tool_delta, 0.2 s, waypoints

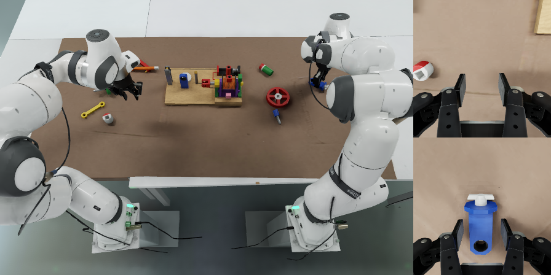R 523 1016 758, 14 98 -13, -63 -1 -78, 54. L -339 908 611, 1 100 1, 100 -1 -2, 45. Camera 1049, -2 91 42, 100 2 0

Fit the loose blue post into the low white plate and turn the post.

R502498512501498499500 L500500500500500500499
